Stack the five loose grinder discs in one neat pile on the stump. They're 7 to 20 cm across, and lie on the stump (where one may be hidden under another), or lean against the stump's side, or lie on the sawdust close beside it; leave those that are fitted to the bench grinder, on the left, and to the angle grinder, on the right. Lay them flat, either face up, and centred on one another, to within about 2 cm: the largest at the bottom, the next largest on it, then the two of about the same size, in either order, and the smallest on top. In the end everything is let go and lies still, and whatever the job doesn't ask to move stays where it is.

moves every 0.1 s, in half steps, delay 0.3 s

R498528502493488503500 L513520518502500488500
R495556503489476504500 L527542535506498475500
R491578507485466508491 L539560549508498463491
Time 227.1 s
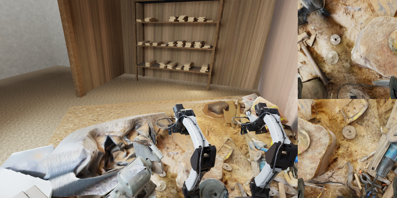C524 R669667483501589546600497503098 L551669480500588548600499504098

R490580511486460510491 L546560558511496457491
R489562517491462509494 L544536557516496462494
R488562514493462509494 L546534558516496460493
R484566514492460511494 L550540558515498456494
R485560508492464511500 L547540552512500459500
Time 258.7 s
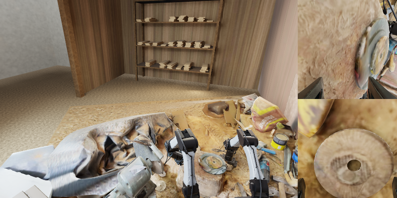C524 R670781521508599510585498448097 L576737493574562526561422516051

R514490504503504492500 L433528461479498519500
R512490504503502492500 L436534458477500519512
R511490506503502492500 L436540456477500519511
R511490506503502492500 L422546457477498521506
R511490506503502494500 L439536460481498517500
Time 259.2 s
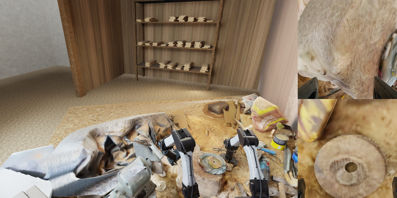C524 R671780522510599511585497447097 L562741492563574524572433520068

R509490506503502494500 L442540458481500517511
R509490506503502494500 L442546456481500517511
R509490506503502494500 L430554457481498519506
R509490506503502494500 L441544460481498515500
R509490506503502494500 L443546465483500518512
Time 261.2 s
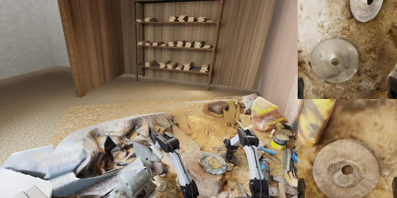C524 R673778523514598512584495446097 L524778487524596515590472534094

L505528468488498496500
L505530468488498496500
L507526469488498496500
L507520471488498496500
L507512471488498496500
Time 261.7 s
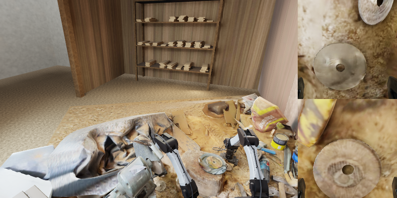C524 R673778523514598512584495446097 L524782487523596515590473534094

L507510471488498496500
L509510469489498494500
L509510469489498494500
L511510467489498494500
L511510467487498494500
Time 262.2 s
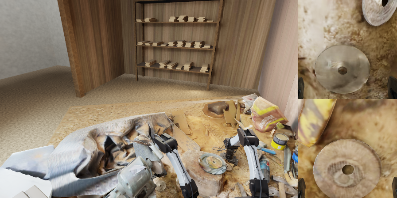C524 R673778523514598512584495446097 L523783487521596515591474534094

L511510467487498494500
L512510465487498494500
L512510465487498492500
L513510466487498492500
L513510466487498492500
L513510466487498492500
L513510466487498492500
L513510466487498492500
L511510467489498494500
L508506473491498494500
L507504481492500497500
L508504485494500497500
L506504487
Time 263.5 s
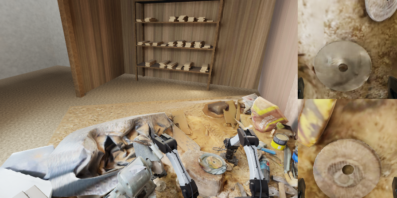C524 R673778523514598512584495446097 L523784485523596513590474535094

L506502489
L506502489
L506502489
L506502489
L506502489
R500506502 L506502489
R500512502 L506502489
R499516504 L506502491
R501520504 L503502492
R501526506
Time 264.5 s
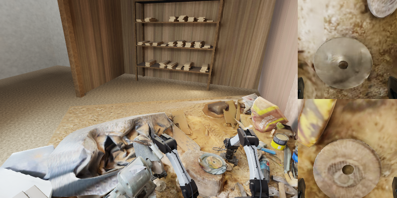C524 R673778523514598512584495446097 L524784484524596511590474536094

R501530504
R501536504
R500542502
R500542498
R501544496
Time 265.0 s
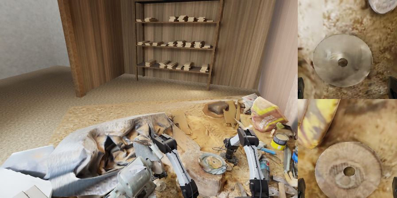C524 R673778524514598514584496446097 L524784483524596511589474536094

R500544498
R500542498
R501544496
R501544496
R501540496
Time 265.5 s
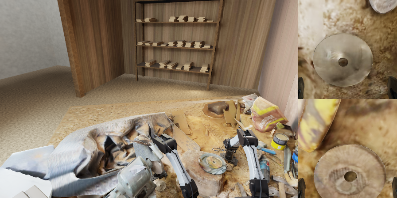C524 R673781524514598514584496446097 L524784483524596510589474536094

R499542494
R500544490
R500542490
R498546486
R497550479
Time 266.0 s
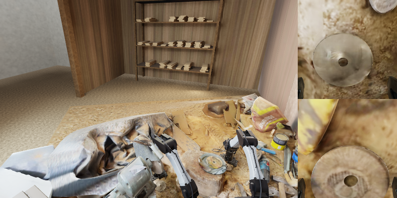C524 R673783524514598514584496446097 L524784483524596510590474536094

R497548479494500501500
R498552475492500501500
R498552473492500501500
R498550473492500501500
R496552471492500501500
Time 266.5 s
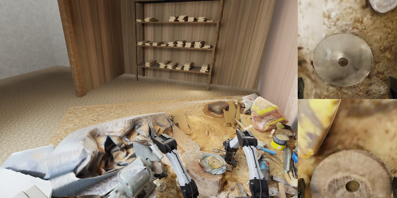C524 R673784525514598516584497446097 L524785483524596510589474536094

R497556469491500503500
R497556469491500503500
R500500500500500500500
hold
hold
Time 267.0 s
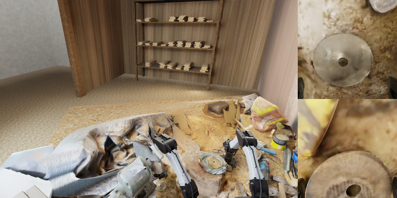C524 R673785525515598516584496446097 L524785483524596510589474536094

hold
R497504495501500504500
R495506491505500507500
R495506491503500507481
R495506493501500506481
R496506499501500506489
R499512494
R499512494
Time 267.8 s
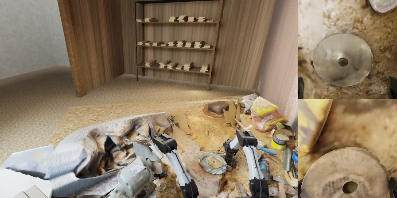C524 R672784525514597519585498447080 L524785483524596510589474536094

R497512493
R497512493
R499512494
R499484492499498504500
R497456491
R495426491500496502500
R497408495500494502500
R499406494500492500500
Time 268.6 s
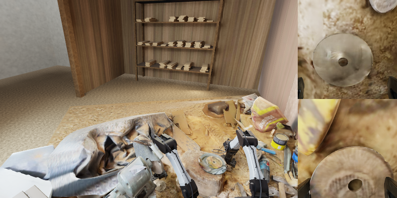C524 R672783523513597518585499447079 L524785483524596510589474536094

R495416483496490501500
R488424472492490501500
R485428467490488500500
R477426464490480498500 L500500500500500500494
R469424463492472497500 L500500500500500500494
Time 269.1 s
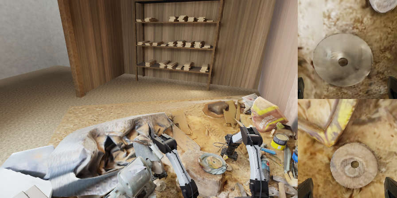C524 R672763525513596523586501449079 L524785483524596510589474536094

R467426463493466495500
R464430460493464495500 L500500500500500500509
R460434459493462495500 L500500500500500500509
R458436455493462495500 L500500500500500500506
R447446451493464495500 L502508498
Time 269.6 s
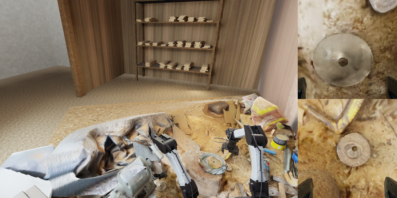C524 R666743521512596525593498463079 L524785483524596510589474536095

R439454448493464495500 L503516494
R441464450493468495500 L503520494
R437476448492474497500 L501524494
R437486448492478497500 L498526498
R445494453492484497500 L496522501
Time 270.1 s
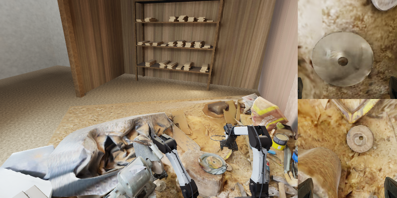C524 R656732514509596527598495482079 L525786481525596509589473536098

R442500455495486495500 L495514503
R440504454497490495500 L495506507506500503500
R446506457497492495500 L493500509506500503500
R445506461499494496500 L493500509
R455506467499496496500 L494500509
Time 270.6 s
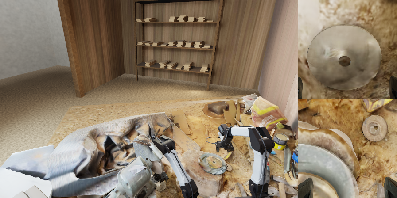C524 R643729505507596526600494496079 L526790480526596509589473537098

R459506467 L497500508
R466504474500498498500 L497500508
R475504480 L497500508
R482506483501500496500 L497500508
R484504487 L497500508
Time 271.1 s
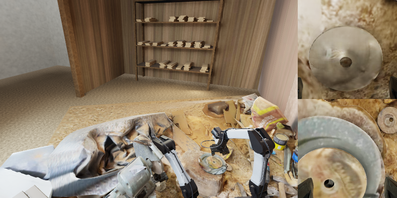C524 R632729498507596527600492503079 L526790480525596509589473537098

R485504490 L497500508
R489504492500500498500 L499500506
R491504491 L499498504
R489504490
R491504493
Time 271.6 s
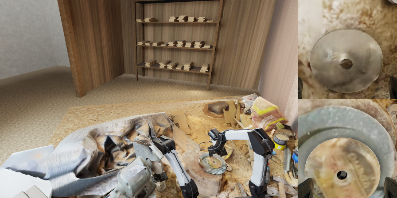C524 R627730495507596527600492504079 L525790481524596510589474537098

R495504495
R502504498
R504504499
R504504499
R504504499
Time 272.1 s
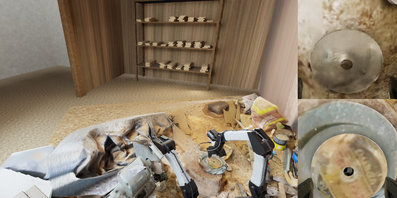C524 R625730494507596527600492504079 L525790481524596510589474537098

R504502501
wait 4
L501504504502500498500
L501510506
L503514507503500496500
L503518507
L503520509503500494500
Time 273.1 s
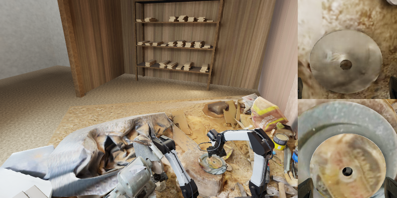C524 R626730494508596527600491504079 L525790481525596511589473536098

L500516512
L498518512
L498518510503500496500
L499516506
L499518504
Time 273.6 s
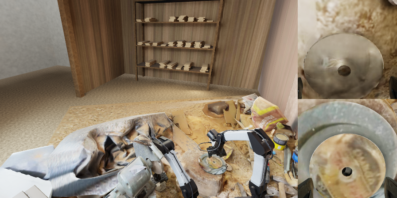C524 R626730494508596527600491504079 L526793482528595512588470536098

L499518504
L497516504
L500518502
L500500500
hold
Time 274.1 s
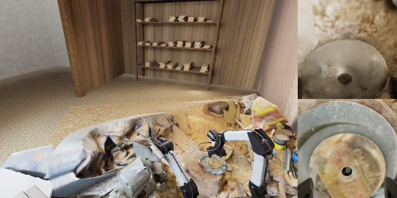C524 R626730494508596527599491504079 L527796482529595512588469536098

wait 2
R524502516498504500519 L502504500498500502500
R550502530498510502519 L502508500497500506500
R546502529498510502511 L502508500497500506500
R553500535498510502500 L500510498497500508500
R553498539497508504500 L503512496495500507500
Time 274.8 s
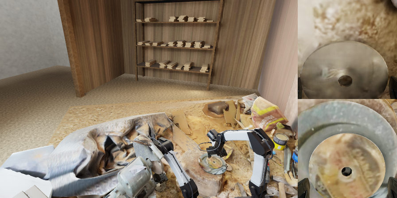C524 R628730495509596526600490501097 L526796483528595513588469535098

R562498546497510506500 L505512497494498509500
R549500534499508504500 L505512497495498507500
R548504532497508506500 L505510497495498505483
R547508534497508506500 L505510497495500503483
R560510546497510506500 L505510495495500503490
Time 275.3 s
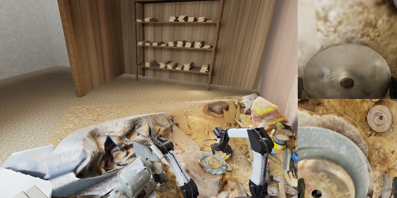C524 R643730503512596524599491488097 L526796483525596512589472536098

R551508536497508506500 L505508495495500503495
R545516533497510506500 L505508495495500503495
R543526535497512506500 L505508495495500503495
R552536541497516508500 L505510495495500503505
R541528533499512506500 L505508495
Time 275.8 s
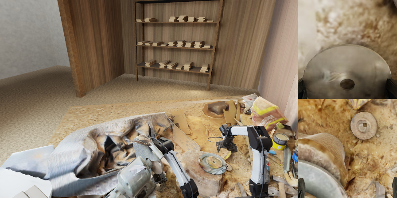C524 R654732510513597522597492479097 L526796483525596512589472536086

R539536533501516506500 L501498494
R531544537503518507500 L497486491
R533560546503522509500 L495474491
R525550536503518507500 L495474491
R527552533503522507500 L495458495
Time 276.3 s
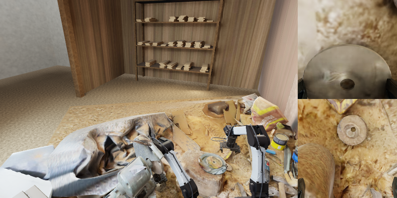C524 R664741515514598516594492468097 L526796483525596512589473536086

R523556536505524507500 L491444503499502504500
R526570541505528507500 L489432506501504506500
R520554529505522507500 L489444508501504504500
R517552523505514505500 L495432505501508506500
R512548526507508505500 L502420500501512506500
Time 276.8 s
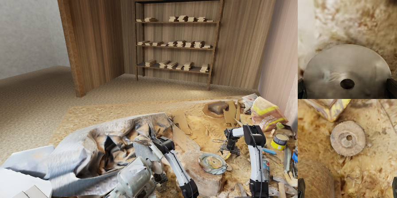C524 R669753519514598512589493456097 L526792481525596510589473536086

R510560528508506503500 L506402501501516506500
R509572522505506505500 L509392507503518507500
R505574517505504505500 L514394504501518506500
R505570519506504503500 L521396495499518506500
R503564521508504503500 L532400491497518506500
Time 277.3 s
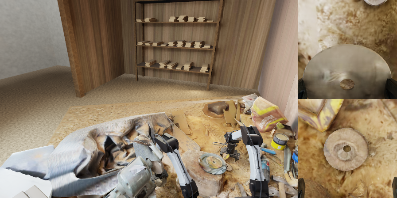C524 R672765521514598510586493450097 L526778483522597511592476530086

R501560518508504503500 L540402492497520506500
R501554518508504503500 L546406493497520506500
R501534518508502503500 L552410494497518506500
R501518516506502503500 L556414493497516506500
R502506514506502503500 L558416493497516506500
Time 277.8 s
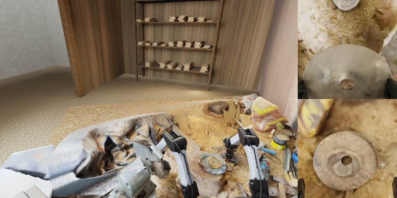C524 R672778521514599510585493448097 L532760484520597511596479519086

R502502514506502503500 L562422493497514506500
R501504508 L566426494497512506500
R501506506 L565426498499510508500
R501506506 L568430503501510508500
R501506506 L570432505503508509500
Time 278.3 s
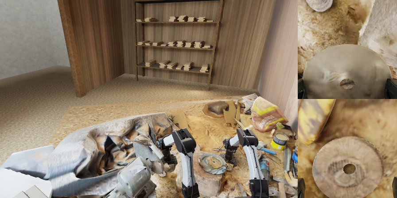C524 R672779522514598511585494447097 L544747484518598508598481506086

R501506506 L569434511503508509500
R501506506 L571440515505508509500
R499506504 L572444517505506509500
R500504502 L569452515507504507500
L571458515507504507500
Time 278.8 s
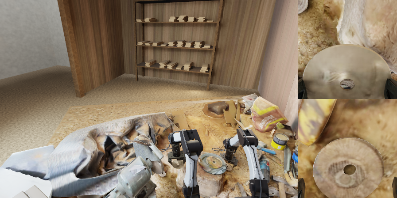C524 R672779523514598512585494447097 L560738485516599505599484495086

L574462518507502507500
L572466519509502507500
L576470522509502507500
L574478522507502507500
L571482523507502507500
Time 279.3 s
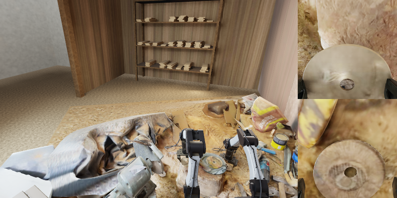C524 R672780523513598512584495447097 L577734486514599505598487485086

L574488522505502507500
L576490520505504507500
L574488522507504507500
L577486522507504507500
L577486522507502507500
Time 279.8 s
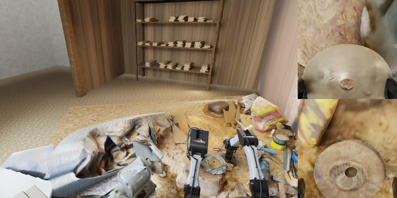C524 R672780523513598512584496447097 L594733487512599505597490478086

L576488522507502505500
L574488520505504505500
L566488516505502507500
L560488518505502507500
L550488514505502507500
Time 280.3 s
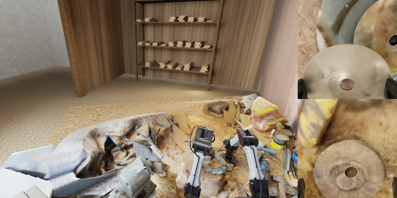C524 R672780523513598512584496447097 L611733489510599506595492470086

L529488511505498505500
L520488511505498505500
L519488511505498505500
L524488514505500505500
L524488512506500503500
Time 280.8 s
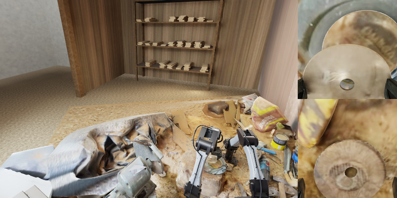C524 R672780523513598512584496447097 L620733490508599506594494467086

L520488511
L519488511506498503500
L518488513506500503500
L519490511506500503500
L513490510
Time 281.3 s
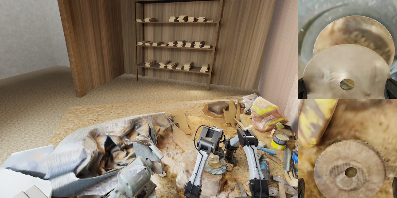C524 R672780523513598512584496447097 L624733491508599506594495466086

L507488509
L504488511504498503500
L504488511506498503500
L504488513506498503500
L502488510506498503500
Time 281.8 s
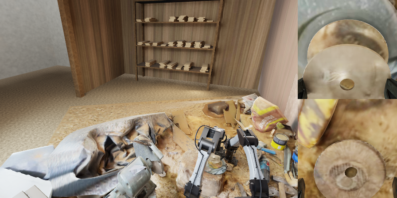C524 R672780523513598512584496447097 L626733491507600506593495464086

L502488510506498503500
L502488510
L504488511
L504488511
L504488511
L505490509
L505490509
L503490509
L501492508
L501492508
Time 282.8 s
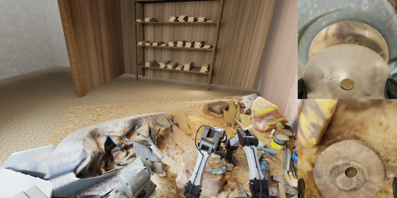C524 R672780523513598512584496447097 L627733492507600507593496464086

L501492508
L501492506
L501492508
L503492507
L501494506
L501496504
L502496502
L501496504
